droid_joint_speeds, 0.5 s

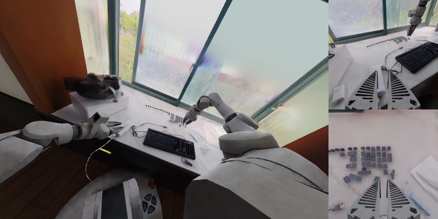R joints -18 -74 -29 -59 119 -66 -44, 461 -650 67, 19 -15 -97, -63 -78 -1, 19. L joints 51 33 22 -127 -9 44 -36, 473 -59 128, 42 -75 -52, -89 -45 -7, 31. Base. Head -29 44. Camera 51 -3 653, 63 -51 -59, -40 -86 31

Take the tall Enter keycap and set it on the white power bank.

[0.12, 0.12, -0.09, 0.33, -0.24, 0.11, 0.16, 0.83, 0.00, 0.00, 0.00, 0.00, 0.00, 0.00, 0.00, 0.73, 0.000, 0.000, 0.000, 0.00, 0.00]
